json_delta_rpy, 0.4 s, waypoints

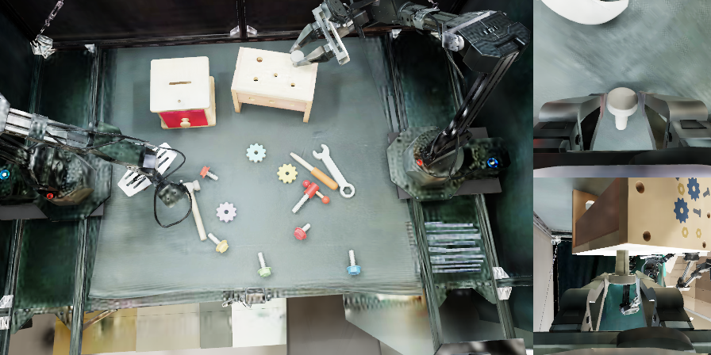R 252 -134 165, -31 89 -35, -94 -33 -1, 31. L 8 254 20, 10 9 -99, -67 74 0, 32. Camera -308 -23 995, 29 -2 -96, -6 -100 0

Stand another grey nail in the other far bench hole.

{"right": {"position": {"x": -3.2, "y": -0.1, "z": -5.0}, "rotation": {"roll": -0.1, "pitch": 1.5, "yaw": 0.0}, "grip": 0.00}, "left": {"position": {"x": 5.7, "y": -14.8, "z": 50.2}, "rotation": {"roll": -0.4, "pitch": 0.2, "yaw": -0.3}, "grip": 0.00}}
